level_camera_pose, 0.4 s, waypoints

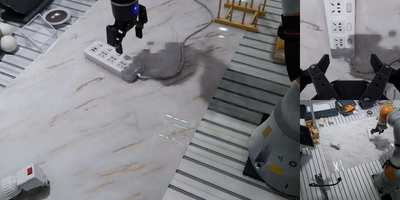R -91 649 810, 0 100 0, 63 0 77, 88. Camera 743, -3 74 67, 100 4 0
R477662452500600500563500577088

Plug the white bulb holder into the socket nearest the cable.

R450661423500600500534500594087
